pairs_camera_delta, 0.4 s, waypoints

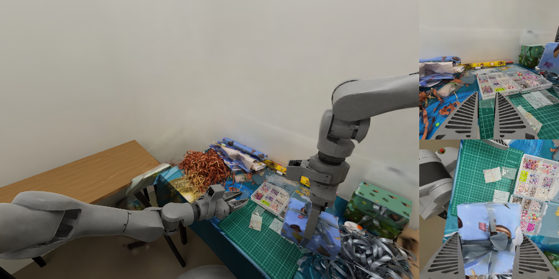R 327 260 553, 6 88 47, 52 -43 73, 118. L 147 258 750, 82 -1 57, 52 44 -73, 35. Base. Camera 675, 0 -86 -51

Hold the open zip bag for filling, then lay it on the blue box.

R: position x=-53 y=+28 z=-2 rotation rx=-0.6 ry=-0.7 rz=-0.2 grip=-41 | L: position x=+4 y=+0 z=+7 rotation rx=+3.6 ry=+2.8 rz=-5.6 grip=-4 | base forward=+0 left=+0 turn_left=+0.0
